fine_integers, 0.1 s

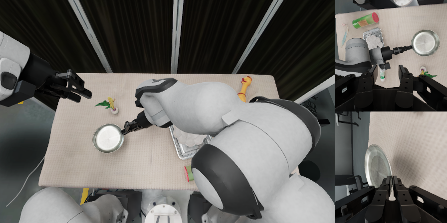R 341 199 93, -32 77 -55, 24 -49 -84, 5. L 343 255 439, 3 -46 -89, -9 88 -46, 38. Camera 117 -1 893, 39 1 -92, 5 -100 1
34140,19867,9281,-21098,-4573,2029,514,34292,25507,43924,-1451,30447,-7380,3757

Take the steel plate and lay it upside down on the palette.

32864,18506,10988,-20991,-4556,2528,0,34264,25513,43944,-1440,30448,-7396,3758
